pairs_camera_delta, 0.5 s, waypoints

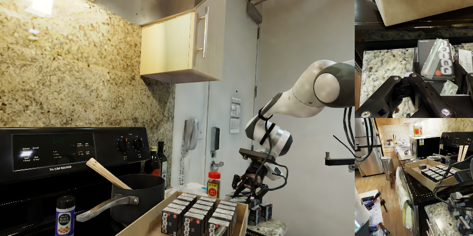R 237 308 804, -60 63 -50, -70 -11 71, 48. Camera 325, 5 -100 0

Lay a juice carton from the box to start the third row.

position x=-1 y=-3 z=-2 rotation rx=+6.1 ry=+1.1 rz=-6.6 grip=-12
